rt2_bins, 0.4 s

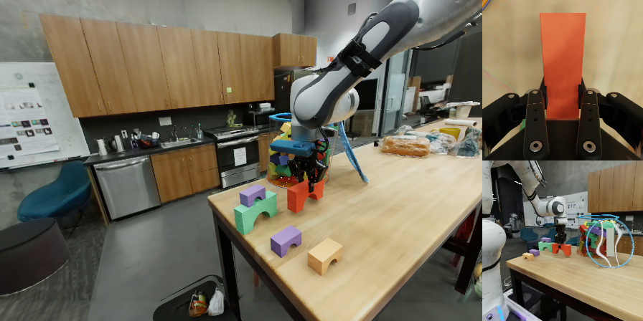R 521 16 73, -2 0 -100, -100 -4 2, 35. Camera 149 499 364, 81 -51 -29, -55 -83 -9

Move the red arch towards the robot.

0 76 134 115 128 128 123 254
